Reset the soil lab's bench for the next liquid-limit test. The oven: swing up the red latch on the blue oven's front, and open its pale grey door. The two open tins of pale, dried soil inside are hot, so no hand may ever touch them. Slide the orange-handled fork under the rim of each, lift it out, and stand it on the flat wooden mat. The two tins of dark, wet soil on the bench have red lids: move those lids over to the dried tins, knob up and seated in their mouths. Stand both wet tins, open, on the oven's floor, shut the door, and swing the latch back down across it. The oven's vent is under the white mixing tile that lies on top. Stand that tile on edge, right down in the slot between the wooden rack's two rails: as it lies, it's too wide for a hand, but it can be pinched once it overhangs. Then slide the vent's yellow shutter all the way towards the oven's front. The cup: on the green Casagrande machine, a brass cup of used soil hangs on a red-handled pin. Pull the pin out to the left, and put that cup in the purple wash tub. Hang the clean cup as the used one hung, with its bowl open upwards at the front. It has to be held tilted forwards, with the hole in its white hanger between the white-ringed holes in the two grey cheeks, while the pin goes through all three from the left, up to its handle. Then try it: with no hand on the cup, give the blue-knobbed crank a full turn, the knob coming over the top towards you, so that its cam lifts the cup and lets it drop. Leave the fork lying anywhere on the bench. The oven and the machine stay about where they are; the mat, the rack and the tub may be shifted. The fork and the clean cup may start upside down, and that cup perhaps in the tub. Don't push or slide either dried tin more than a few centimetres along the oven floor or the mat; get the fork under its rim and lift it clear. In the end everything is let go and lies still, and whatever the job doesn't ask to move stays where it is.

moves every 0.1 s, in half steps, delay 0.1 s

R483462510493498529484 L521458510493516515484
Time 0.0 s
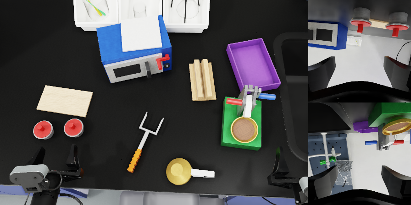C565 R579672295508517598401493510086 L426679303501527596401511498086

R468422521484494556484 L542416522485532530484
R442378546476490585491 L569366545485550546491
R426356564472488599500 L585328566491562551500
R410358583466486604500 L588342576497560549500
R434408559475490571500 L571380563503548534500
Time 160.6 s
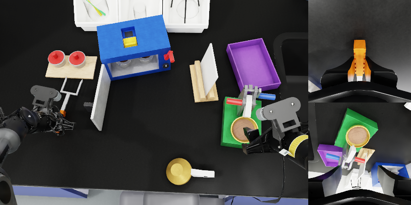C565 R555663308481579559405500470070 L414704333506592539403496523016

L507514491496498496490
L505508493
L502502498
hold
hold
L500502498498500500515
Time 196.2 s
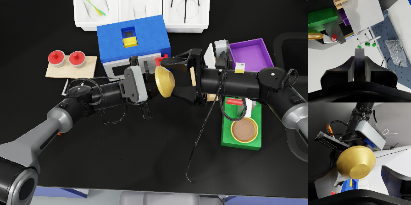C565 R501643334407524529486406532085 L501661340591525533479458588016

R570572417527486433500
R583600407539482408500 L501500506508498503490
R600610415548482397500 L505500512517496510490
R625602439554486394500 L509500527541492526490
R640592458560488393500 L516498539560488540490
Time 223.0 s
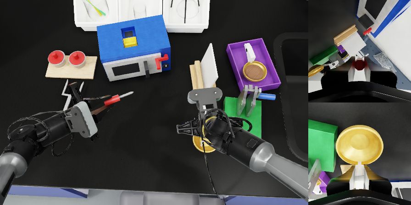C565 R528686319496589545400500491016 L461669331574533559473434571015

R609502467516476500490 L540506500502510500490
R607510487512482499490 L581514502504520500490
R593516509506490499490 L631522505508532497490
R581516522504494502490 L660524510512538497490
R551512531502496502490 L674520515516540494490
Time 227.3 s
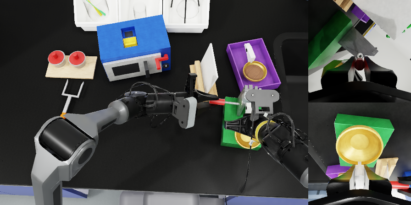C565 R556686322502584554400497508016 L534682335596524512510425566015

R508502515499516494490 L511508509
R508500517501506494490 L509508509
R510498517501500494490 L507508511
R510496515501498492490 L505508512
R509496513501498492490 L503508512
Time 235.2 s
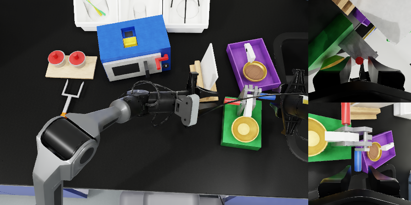C565 R574678334484580558514444582033 L535683336595527513511428569029

R498504502 L500500500500500500470
R494508505 L500500500500500500470
R493520513 L504500500500500500484
R492530519 L508500497
R494536521 L520498496
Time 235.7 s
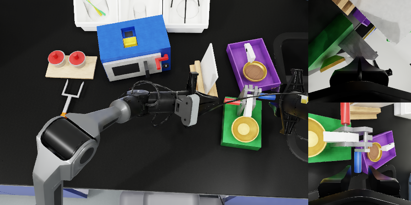C565 R574680336485580558514444582033 L535683336595527513511428569000

R494534521 L530498497
R496524517 L536496496
R497516512 L536498498
R499506506 L532500501
R498502500 L532502503
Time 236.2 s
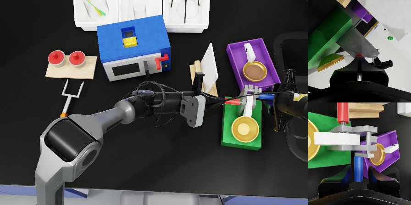C565 R573686339485580558515444582033 L539682334596527512511428568000

L528502503
L526502501
L516504502
L511504505
L487506507
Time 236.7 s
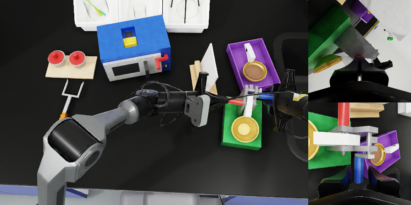C565 R573686339485580558515444582033 L541682335595527513511428568000

L461508510
L423512516
L394508523
L370502525
L358502522
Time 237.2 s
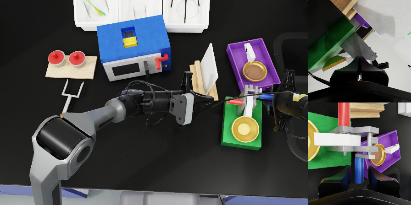C565 R573686339484580558515444582033 L528684337595527514510429570000

L383504516504502502500
L414504509
L458506502
L485506495
L498508496
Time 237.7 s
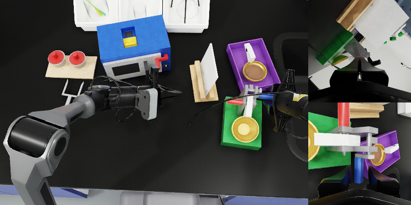C565 R573686339484580558515444581033 L509683341595527515510428569000

L500510498
L500510498
L500510498
L500510498
L500508500
L500508502
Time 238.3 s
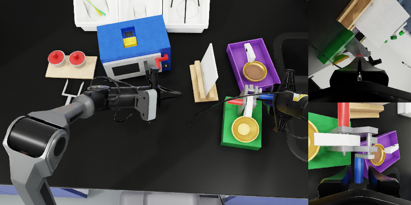C565 R573686339484580558515444581033 L508683340595527514510428568000

L500506502
L500504500
hold
hold
hold
R500500500498500500478 L489470511493470509500
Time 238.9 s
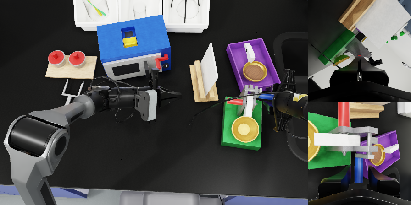C565 R573686339484580558515444581033 L508683340595527514511428569000

R500500500498500500478 L478440522484440518500
R500500500500500500487 L444410520471408515500
L413392513465390508500
R503496514 L374404489459384492500
R507492525 L350418469456384482500
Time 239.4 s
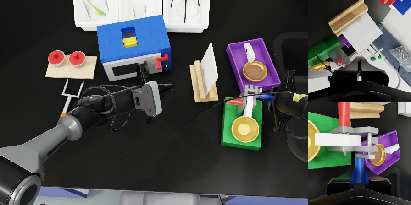C565 R573686339484580558515444582015 L499669341577538551481437575000

R507484533500498500506 L330442453459390472500
R508476537502498500500 L319460444463394468500
R505466532 L319482436466400463500
R505460526 L320496430470406465500
R501460514 L323520423471412467500
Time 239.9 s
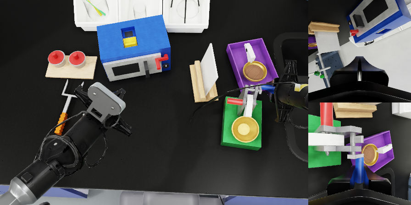C565 R574682345484580558514443581015 L468655329536543583420469551000

R501460506 L327540417467416467500
R500460498 L350552425469428475500
R499458492 L371552433472440483500
R496460484 L416536464484462500500
R496466476 L449518491493478511500
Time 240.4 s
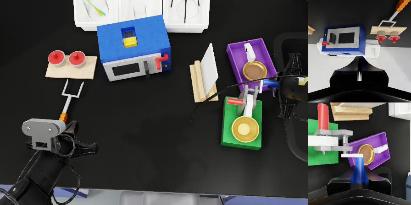C565 R574676345484581557515445582015 L441661311512554583401507509000

R495474472 L471506509500490520500
R497482470 L477500514502494522500
R497490474 L480500516502494524500
R498496480 L480500516502494524500
R498500484 L482498516504496522500
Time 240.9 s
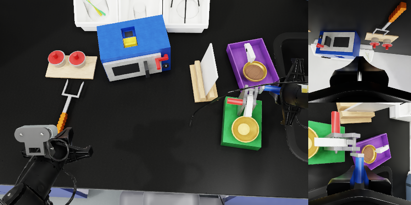C565 R572673338483581556515446583015 L438663309508558581400509504000

R499502486 L485492516506498518500
R501506488 L491490511505498512500
R501508490 L493492507505498508500
R499514488 L494494505
R497520486500498500500 L498494502
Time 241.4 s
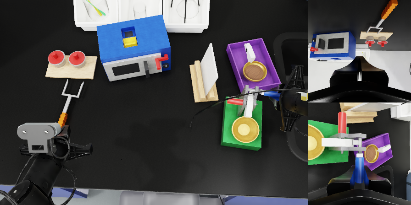C565 R572674335484580558515444581015 L436663310502557582400500503000

R497526488
R499534490
R499540494
R500544500
R500534504
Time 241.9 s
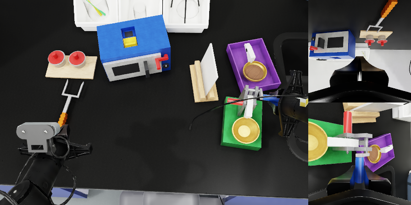C565 R572678333484580558515444581015 L436662311502556583400500502000

R501518508
R501508510
R503506510
R503506508
R503506508
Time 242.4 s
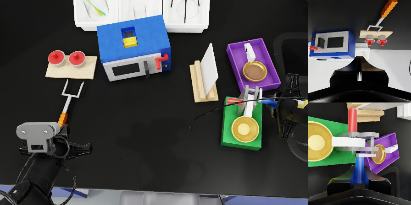C565 R572680333483581557515445582015 L436662310502556583400500502000

R503504508
R503500508
R503498506
R500496504
R500496504
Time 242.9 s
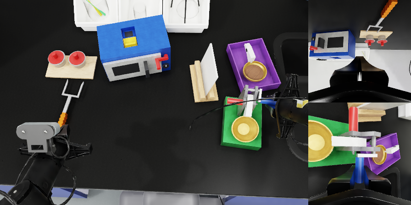C565 R571682333483581557514445582015 L436662310502556583400500502000

R502496504
R502496504
R502496504
R502496502
R502496502
R500496502
R500496502
R503504506
R503512510
R504520518
R504524524
R505518530
R505512534
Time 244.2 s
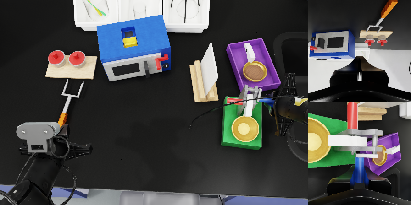C565 R572685336483580557513445582015 L436662310502556583400500502000

R505504532
R505498528
R504498516
R500500502
R497504492
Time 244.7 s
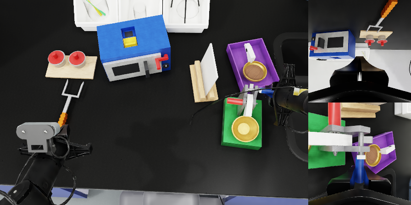C565 R573685343484579559513442581015 L436662310502556583400500502000

R497506490494500503500
R499506488494500503500
R497506488494500503500
R497508488494500503500
R497508488494500503500
R497506490
R497504492
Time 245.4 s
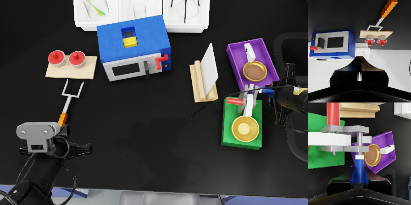C565 R573685343484579559513443581015 L436662310502556583400500502000

R497504494
R500502496
hold
hold
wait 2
R500500500500500500519
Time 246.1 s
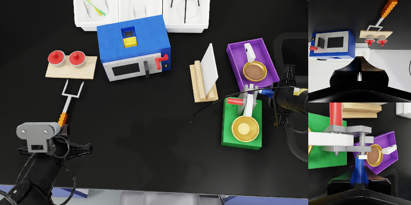C565 R573685342484580557514444582015 L436662310502556583400500502000

R500500498500500500519
R505492493500500500512
R511484489
R524466475
R531454465
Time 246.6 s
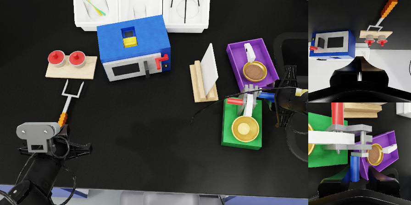C565 R574684341483580557514445582033 L436662310502556583400500502000

R521448452506480479500
R507450445514460458500
R494454438520440436500
R487460435522430423500
R486464437526426417500
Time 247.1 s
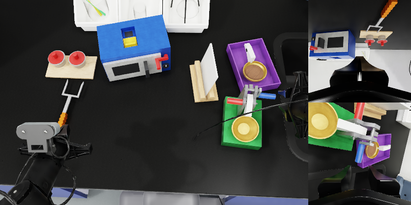C565 R577673330489579561484438577033 L436662310502556583400500502000

R488466439527426413500
R492466444529426411500
R497464450531428408500
R502464456533430406500
R502466458535432406500
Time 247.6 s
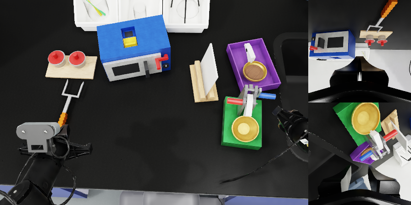C565 R574667314498571570419457541033 L436662310502556583400500502000

R503470470532444418500
R502472480527454431500
R500478498520472456500
R499482512514484477500
R498488520507492491500
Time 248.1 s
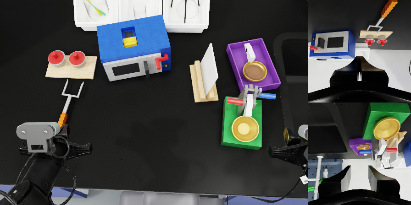C565 R575663305502559581400496506033 L436662310502556583400500502000

R498488522508496495500
R498488522508498499500
R498486522508500499500
R498490520
R497494514
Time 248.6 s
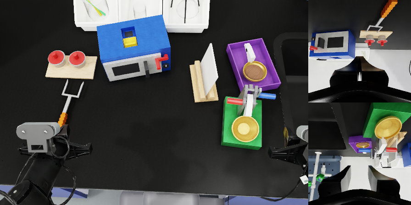C565 R575663306502557582400499503033 L436662310502556583400500502000

R499496508
R498496504
R500496502
hold
hold
hold
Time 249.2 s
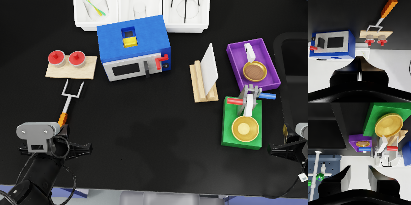C565 R575662307502556583400499504033 L436662310502556583400500502000

hold
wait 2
L500500500500500500535
L500500500500500500535
L500500500500500500525
L500500500500500500507
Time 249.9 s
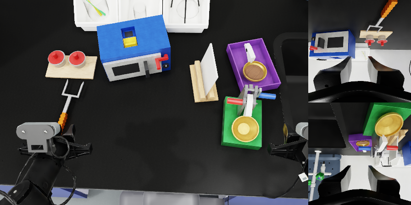C565 R575662307502556583400499503033 L436662310502556583400500502031

hold
hold
hold
hold
hold
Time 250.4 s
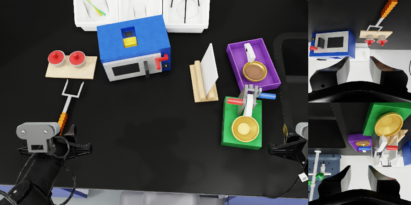C565 R575662307502556583400499503033 L436662310502556583400500502034

hold
hold
hold
hold
hold
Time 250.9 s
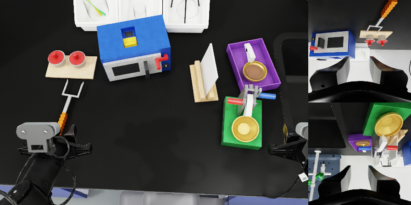C565 R575662307502556583400499503033 L436662310502556583400500502034

hold
hold
hold
hold
